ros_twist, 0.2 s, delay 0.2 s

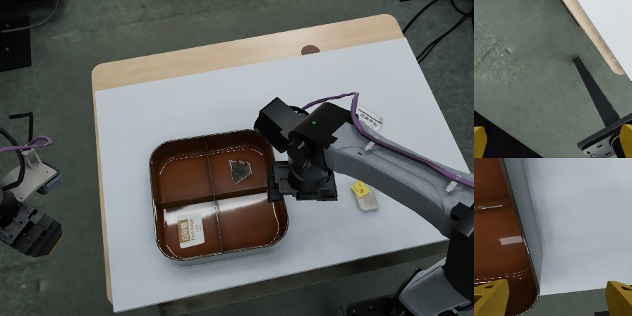R 241 -162 102, -1 -1 -100, -19 -98 1, 66. L 260 312 170, 0 0 -100, -65 -76 0, 92. Camera -3 8 852, 41 -9 -91, -21 -98 0

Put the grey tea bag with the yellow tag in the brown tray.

right_twist: {linear: {x: 0.000, y: -0.115, z: -0.009}, angular: {x: 0.00, y: 0.00, z: -0.06}}
right_gripper: {position: 0.073}
left_twist: {linear: {x: 0.000, y: 0.000, z: 0.000}, angular: {x: 0.00, y: 0.00, z: 0.00}}
left_gripper: {position: 0.093}
